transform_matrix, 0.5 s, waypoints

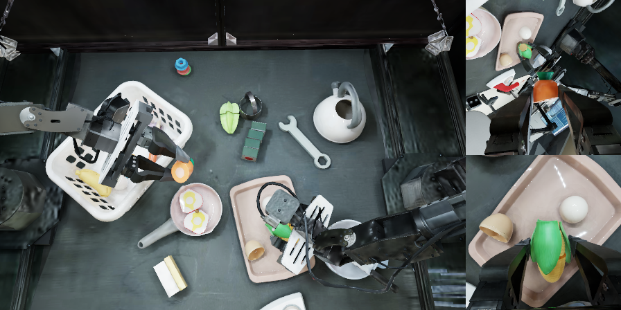R -65 -124 33, 22 41 -89, 82 -57 -6, 47. L 27 71 207, -16 -81 -56, 58 -54 61, 29. Camera -111 -20 701, 30 -1 -95, -1 -100 0
right matrix: 0.528 0.821 0.219 -0.065 0.716 -0.569 0.405 -0.124 0.457 -0.058 -0.888 0.033; gripper: 0.047
left matrix: 0.800 0.578 -0.160 0.027 0.226 -0.538 -0.812 0.071 -0.555 0.614 -0.561 0.207; gripper: 0.029

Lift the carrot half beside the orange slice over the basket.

right matrix: 0.514 0.830 0.215 -0.067 0.725 -0.555 0.408 -0.125 0.458 -0.054 -0.887 0.023; gripper: 0.002
left matrix: 0.795 0.585 -0.161 0.025 0.219 -0.525 -0.822 0.066 -0.566 0.618 -0.546 0.207; gripper: 0.000
